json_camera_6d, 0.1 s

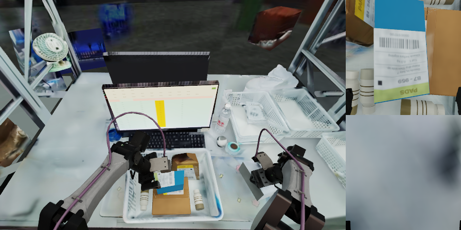R 378 277 759, -13 46 88, 96 -16 23, 65. L -65 254 724, 46 57 68, 12 72 -69, 90. Camera 880, 0 -68 -73
{"right": {"position": [0.378, 0.277, 0.759], "rotation": [-0.246, -0.875, 0.416, 0.960, -0.163, 0.226], "gripper": 0.065}, "left": {"position": [-0.065, 0.254, 0.724], "rotation": [0.878, -0.397, -0.266, 0.116, 0.717, -0.688], "gripper": 0.090}}

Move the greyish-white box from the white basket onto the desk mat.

{"right": {"position": [0.389, 0.284, 0.779], "rotation": [-0.249, -0.892, 0.377, 0.964, -0.190, 0.188], "gripper": 0.059}, "left": {"position": [-0.064, 0.253, 0.726], "rotation": [0.878, -0.397, -0.267, 0.116, 0.718, -0.686], "gripper": 0.090}}
